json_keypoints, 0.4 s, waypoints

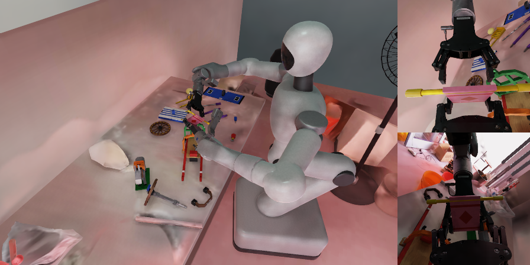R 475 11 277, -2 97 -26, 70 20 68, 69. L 495 44 243, 45 -87 -20, -70 -21 -68, 58. Camera 349 975 1016, 8 -74 -66, -99 -11 0
{"right": {"points": [477.3, -104.8, 308.3, 443.8, 2.2, 246.8, 506.3, 19.8, 307.2]}, "left": {"points": [440.8, 148.2, 267.5, 467.5, 35.7, 216.9, 522.2, 51.9, 269.7]}}

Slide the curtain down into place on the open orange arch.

{"right": {"points": [477.9, -122.7, 312.1, 444.7, -15.9, 249.9, 507.2, 1.9, 310.4]}, "left": {"points": [440.7, 148.1, 267.5, 481.9, 39.9, 230.9, 507.6, 47.5, 255.7]}}
